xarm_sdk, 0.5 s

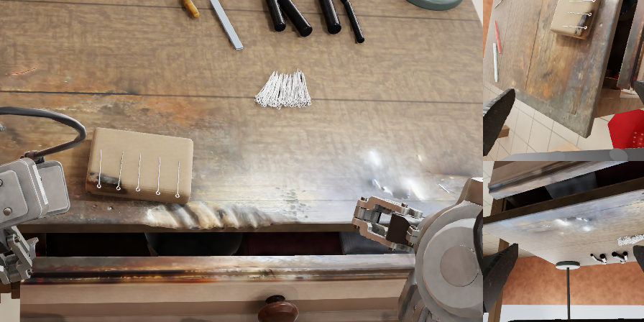R 647 -186 93, 73 2 -68, 0 100 2, 100. L 563 188 95, 74 -3 -67, -59 -50 -64, 100. Camera -6 -7 831, 67 0 -74, 19 -97 17
right.set_servo_cartesian([647.5, -186.4, 92.7, 178.2, 47.1, 178.9])
right.set_gripper_position(847)
left.set_servo_cartesian([562.6, 187.8, 95.4, -136.3, -22.6, -70.0])
left.set_gripper_position(847)

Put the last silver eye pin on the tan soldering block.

right.set_servo_cartesian([642.6, -208.3, 94.1, 178.2, 48.2, 177.9])
right.set_gripper_position(850)
left.set_servo_cartesian([562.3, 187.6, 95.3, -136.3, -22.6, -70.1])
left.set_gripper_position(850)
